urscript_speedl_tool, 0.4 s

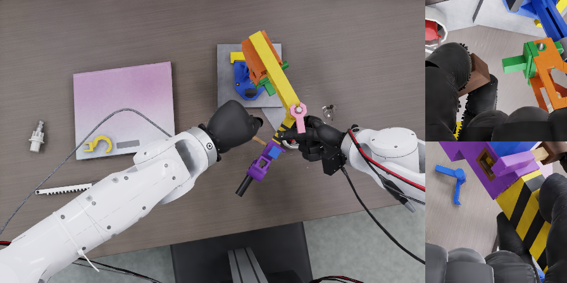R 143 944 87, -94 0 33, -1 -100 -3, 23, tips 11 -123 195, 15 -160 189, -3 -123 118, 10 -123 107, 23 -120 99. L 57 943 102, 28 95 -9, 52 -7 85, 13, tips -15 129 193, -17 151 191, -27 122 116, -12 121 111, 6 120 104. Camera 1167, 0 100 8, 100 0 0

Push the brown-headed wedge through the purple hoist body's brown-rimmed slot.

speedl(in_tool([-0.001, 0.000, 0.000, 0.00, 0.00, 0.00]), a=5) # right
rq_move(255) # right
set_thumb([0.000, 0.000, 0.000]) # right
set_index([0.000, 0.000, 0.000]) # right
set_middle([0.000, 0.000, 0.000]) # right
set_ring([0.000, 0.000, 0.000]) # right
set_little([0.000, 0.000, 0.000]) # right
speedl(in_tool([-0.016, 0.000, 0.003, 0.00, 0.00, 0.00]), a=5) # left
rq_move(255) # left
set_thumb([0.000, 0.000, 0.000]) # left
set_index([0.000, 0.000, 0.000]) # left
set_middle([0.000, 0.000, 0.000]) # left
set_ring([0.000, 0.000, 0.000]) # left
set_little([0.000, 0.000, 0.000]) # left
